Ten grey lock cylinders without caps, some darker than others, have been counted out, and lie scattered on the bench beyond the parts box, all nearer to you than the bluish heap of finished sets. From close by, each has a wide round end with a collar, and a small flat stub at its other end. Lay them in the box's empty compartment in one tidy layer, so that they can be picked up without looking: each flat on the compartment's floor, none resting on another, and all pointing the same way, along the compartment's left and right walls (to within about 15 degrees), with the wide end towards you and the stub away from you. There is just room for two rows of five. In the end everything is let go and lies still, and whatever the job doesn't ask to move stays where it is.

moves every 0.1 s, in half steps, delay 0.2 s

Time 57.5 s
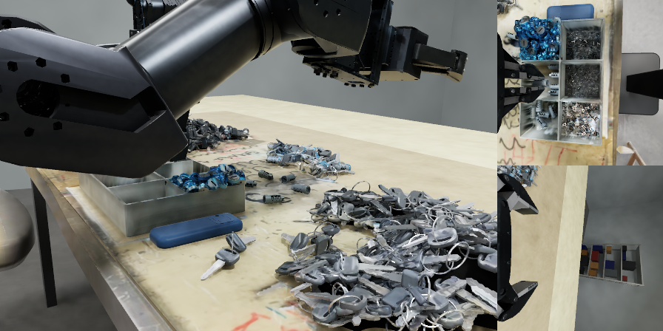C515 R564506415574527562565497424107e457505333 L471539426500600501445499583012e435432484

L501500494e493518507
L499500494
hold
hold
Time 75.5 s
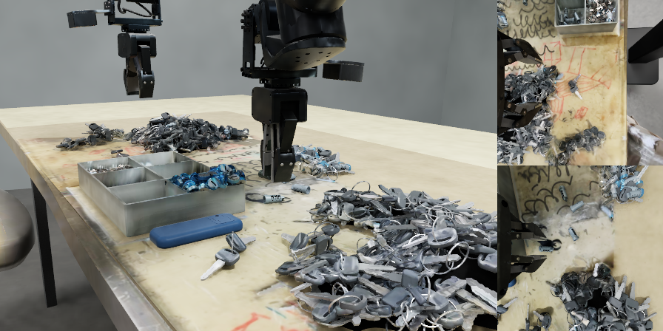C515 R511544415499600502533502405027e511459335 L443523491501600500446501584068e374429509

R502504504
hold
R497498505
R497498505
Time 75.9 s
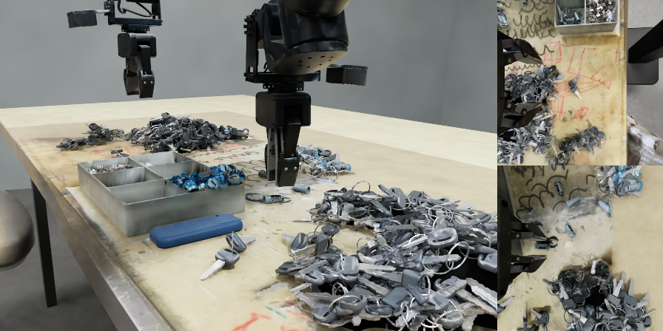C515 R512545415500600500532500405027e511459336 L443523491501600500446501584068e374429509

R498498503
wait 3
R500518500500502500500
R502538501500504500500
R500540496
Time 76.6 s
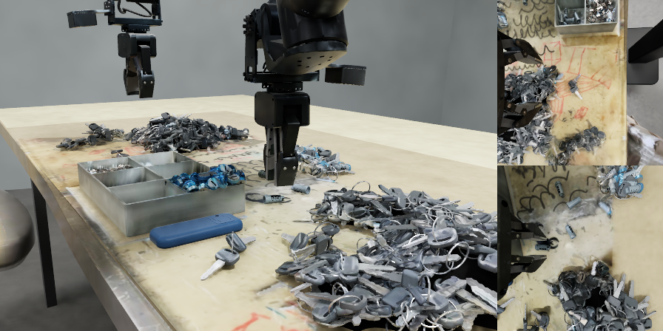C515 R512546416500600501532500405027e511459337 L443523491501600500446501584068e374429509

R499530494
R499518497
R499512497
R501508498500500500472
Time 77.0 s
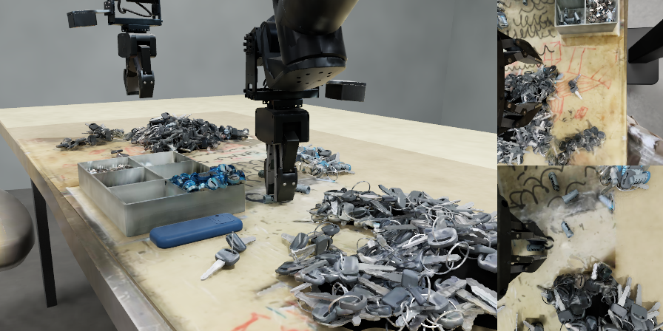C515 R512552416500600501530501405027e510461338 L443523491501600500446501584068e374429509

R501504498500500500472
R501502498497502501484
R501502498497502501489
R501502498500500500489
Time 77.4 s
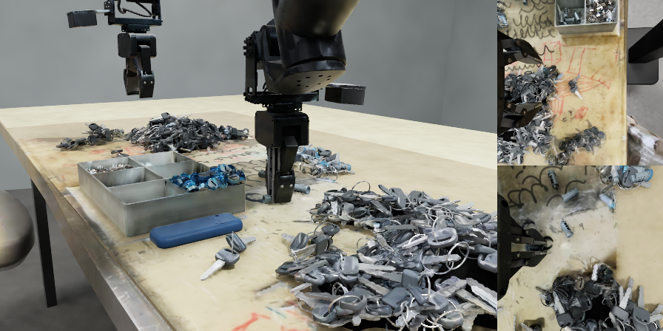C515 R512552416500600501530501405012e510462338 L443523491501600500446501584068e374429509

R501502498500500500489
R502482497
R502462497
R498436503493494493490
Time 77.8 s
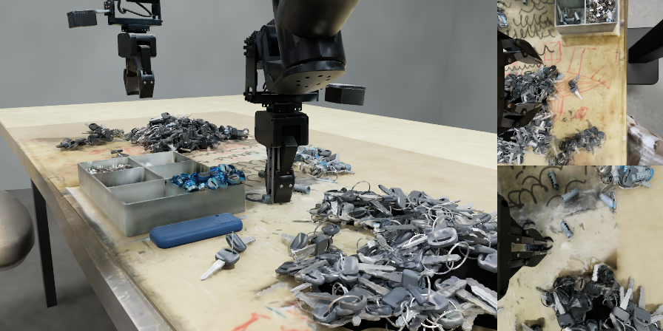C515 R511552416499600500530500405012e510461339 L443523491501600500446501584068e374429509

R490422505482488487490
R462442519482484487490
R444470526484484488490
R438486520485486490490e502478560
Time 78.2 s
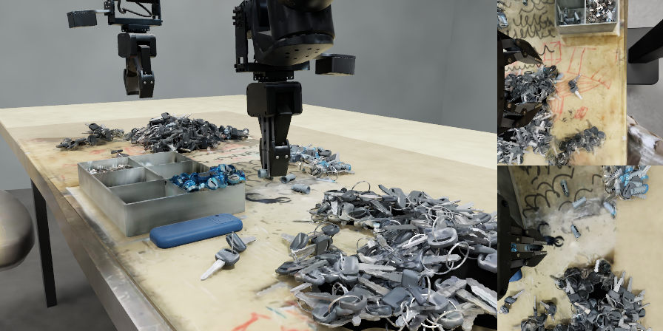C515 R509541415505599490535489407012e512458341 L443523491501600500446501584068e374429509

R438492520485486493490e500474568
R443492519483486489490
R443496519484488492490
R461500513490492496490
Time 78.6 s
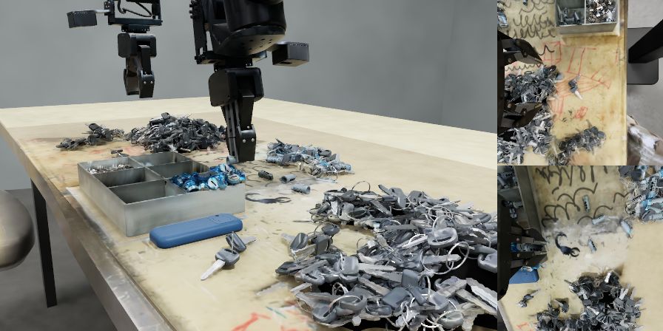C515 R496538419512597479542476413012e511455352 L443523491501600500446501584068e374429509

R475502510492494495490e494474548
R477504507490494494490e491470551
R479500511493492493490
R485500509493496496490
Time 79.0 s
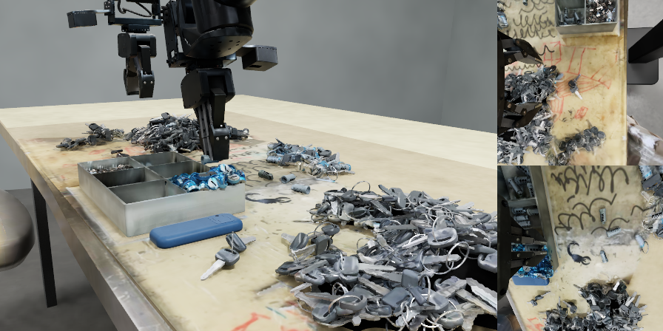C515 R487538421516595472546468417012e509454363 L443523491501600500446501584068e374429509

R487502506493498496490
R489502507495498497490e490474534
R490500505497496498490e491472532
R497498505497496493490
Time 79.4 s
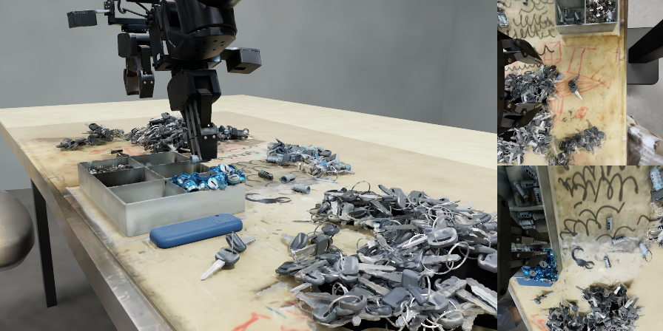C515 R483539422519593468548463421012e507451370 L443523491501600500446501584068e374429509

R493500503496498495490
R492502505
hold
Re497494508
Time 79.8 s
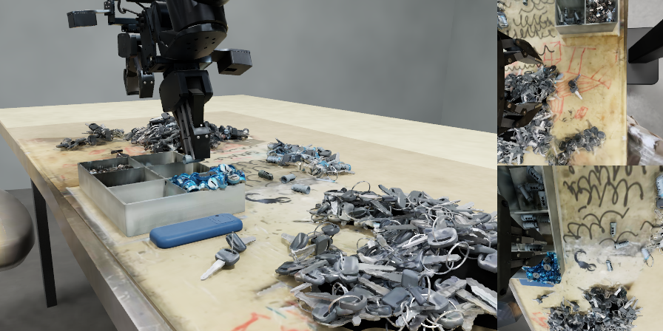C515 R480539423522592467549460423012e505449374 L443523491501600500446501584068e374429509

Re499492506
R506498499
R504498500
hold
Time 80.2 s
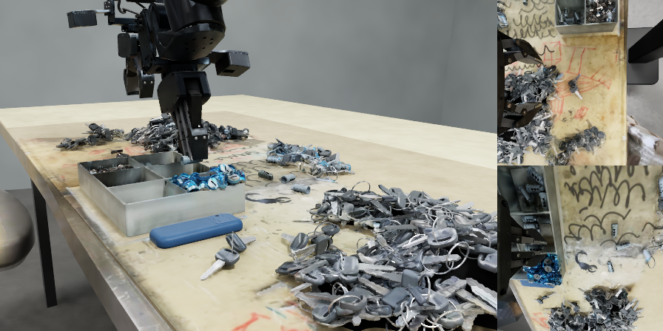C515 R480539424521592466549460423012e505448376 L443523491501600500446501584068e374429509

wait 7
R500516500
R500532500
R499542497
R501542498
R501536498
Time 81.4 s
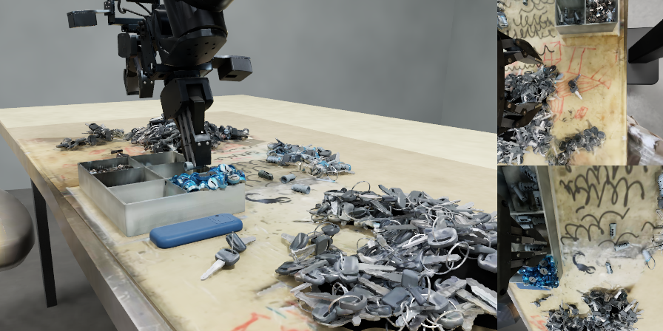C515 R481543424522592467549460422012e504449376 L443523491501600500446501584068e374429509

R500532500
R498526499
R497520498
R497512498497498501514
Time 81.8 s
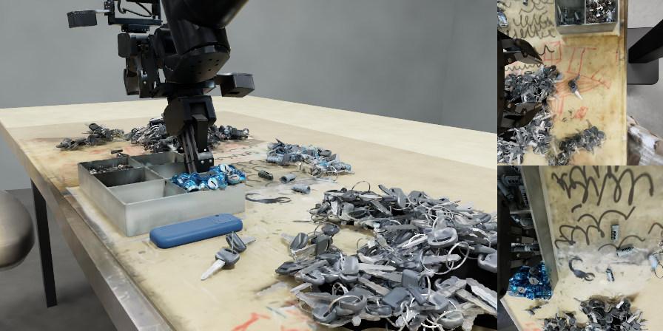C515 R482549424522592466549460422012e502453377 L443523491501600500446501584068e374429509

R497506498
R496502500
R497502498500500500493
R497502498500500500491e500510493
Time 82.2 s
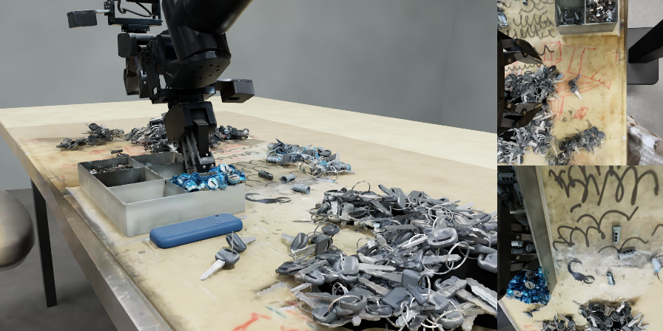C515 R482551424522591466549459423022e501454378 L443523491501600500446501584068e374429509

R497502498500500500493
R495502497
R497502498
hold
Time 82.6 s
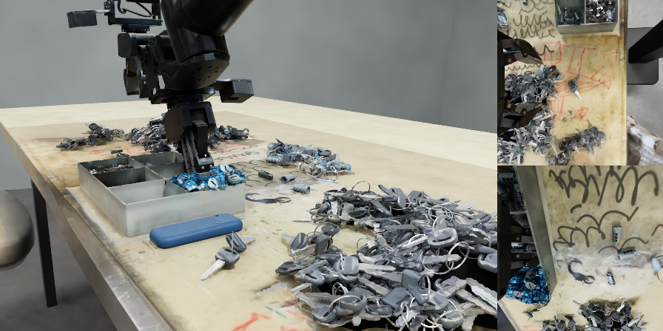C515 R482551424523591466549459423015e501455378 L443523491501600500446501584068e374429509

hold
R498490499
R498480499
R489452503
R482428506
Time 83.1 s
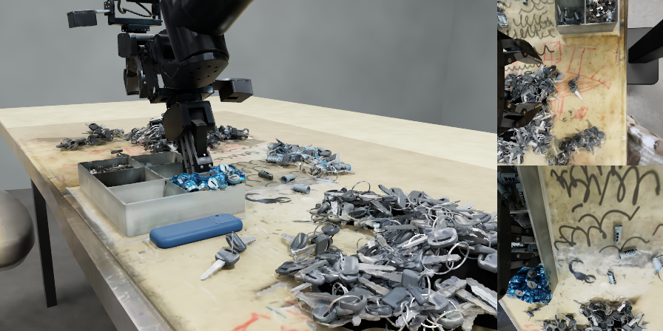C515 R482550424522591466549459423015e502454377 L443523492501600500446501584068e374429509

R499444516508490510500
R521470523514480518500
R540484523516478520506
R542486527517478518506
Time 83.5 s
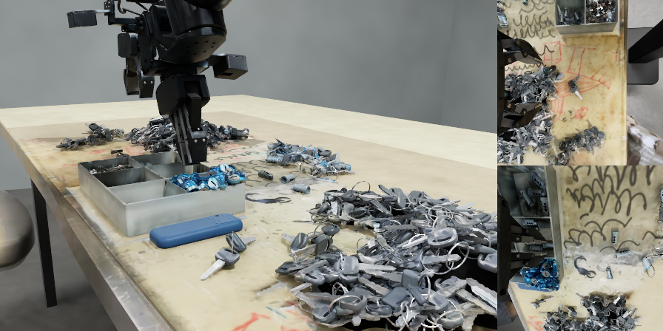C515 R480540426519593470556464425015e504449375 L443523492501600500446501584068e374429509

R549488528518480516511
R553490533519480514508
R537494521508442514505
R516496505494406513500
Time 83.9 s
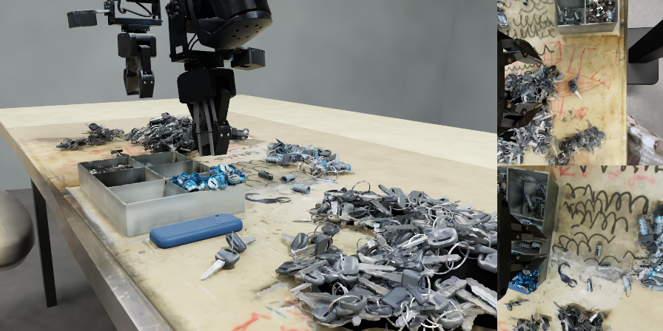C515 R487538431509598485572483433024e507445372 L443523492501600500446501584068e374429509

R505496503491392511500e460504567
R503494507491392511500e461514556
R489498507490396515500
R485496505489386517500
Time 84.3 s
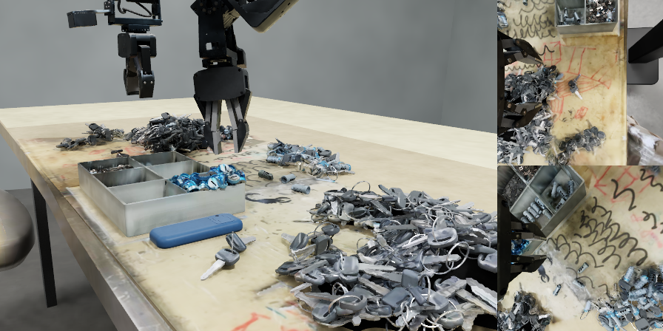C515 R492538432509599488600491501027e503442380 L443523492501600500446501584068e374429509

R514494518498408515500e505436508
R549488531506424513500e517432487
R547484523505448508500e518452483
R557490519504468505500e515474483
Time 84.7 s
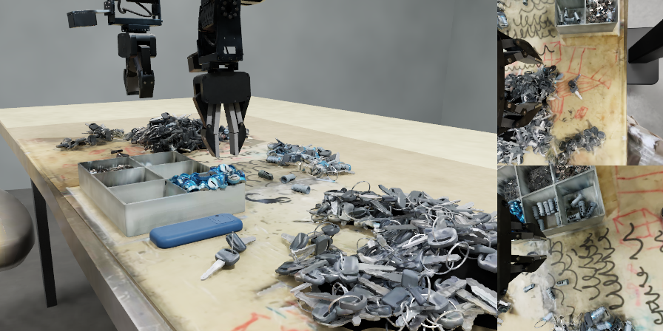C515 R491539436504600493592499540027e501441383 L443523492501600500446501584068e374429509

R555500525507486504500
R552504526507494504500
R534502514
R524510508501498498500
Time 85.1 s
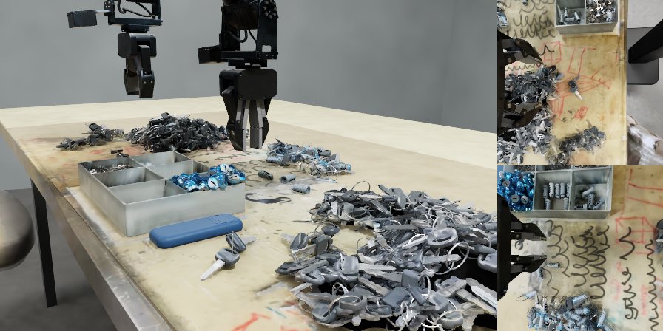C515 R501538442500600498581501559027e504436381 L443523492501600500446501584068e374429509

R520518510e499530497
R514522508e498538496
R501524506
R504518505
